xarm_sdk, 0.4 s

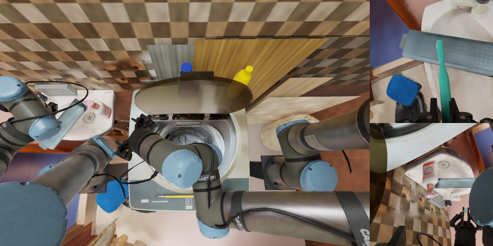R 170 211 252, 38 67 -64, -86 51 2, 88. L 250 617 99, -5 39 -92, 94 -30 -18, 16. Camera 72 9 761, 24 -1 -97, -2 -100 1
right.set_servo_cartesian([169.7, 211.5, 251.8, 178.0, 50.4, -122.0])
right.set_gripper_position(850)
left.set_servo_cartesian([249.7, 617.0, 99.2, -168.7, -20.7, 68.3])
left.set_gripper_position(157)

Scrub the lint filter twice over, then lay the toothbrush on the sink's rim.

left.set_servo_cartesian([272.2, 628.7, 63.2, -170.5, -16.9, 60.4])
left.set_gripper_position(4)
